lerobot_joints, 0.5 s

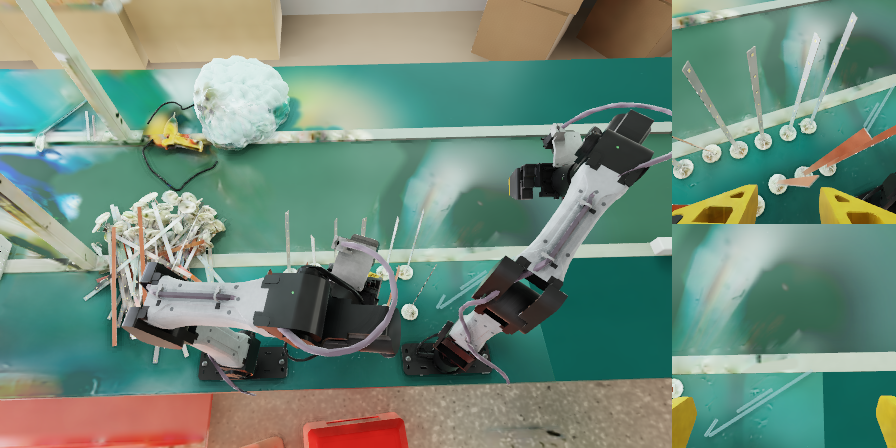R joints -41 90 109 -88 -18 -37, 273 -403 297, 46 1 -89, -1 -100 -2, 94. L joints -100 77 95 -89 -48 -71, 80 -23 329, 70 -34 -63, -38 -92 7, 30. Camera -183 17 980, 49 0 -87, -2 -100 -1
{"right_j1.pos": -41.3, "right_j2.pos": 90.0, "right_j3.pos": 108.6, "right_j4.pos": -87.7, "right_j5.pos": -17.8, "right_j6.pos": -36.7, "right_grip.pos": 100, "left_j1.pos": -100.0, "left_j2.pos": 77.5, "left_j3.pos": 95.4, "left_j4.pos": -89.3, "left_j5.pos": -47.8, "left_j6.pos": -71.0, "left_grip.pos": 32}

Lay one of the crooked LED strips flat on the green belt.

{"right_j1.pos": -41.3, "right_j2.pos": 90.0, "right_j3.pos": 108.6, "right_j4.pos": -87.7, "right_j5.pos": -17.8, "right_j6.pos": -36.7, "right_grip.pos": 100, "left_j1.pos": -103.9, "left_j2.pos": 79.4, "left_j3.pos": 92.3, "left_j4.pos": -87.5, "left_j5.pos": -53.3, "left_j6.pos": -76.7, "left_grip.pos": 31}
